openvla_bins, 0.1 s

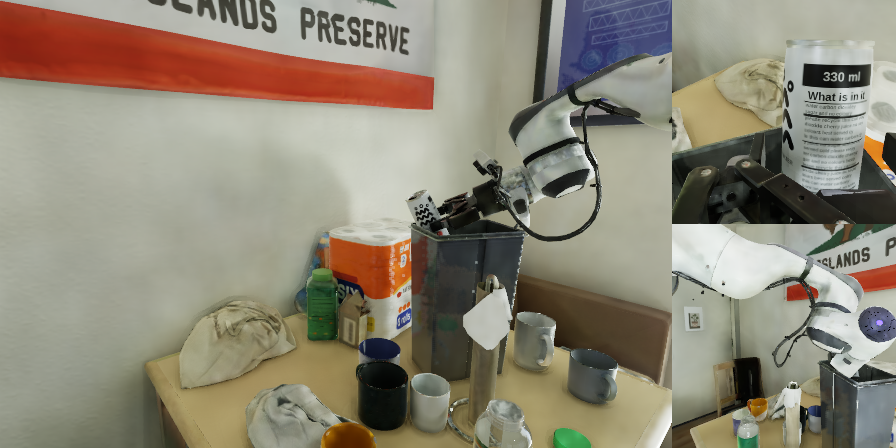R 218 -6 886, -88 36 30, 19 -32 93, 88. Camera 538, 0 -98 -20

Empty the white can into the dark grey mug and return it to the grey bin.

128 128 128 128 128 128 245
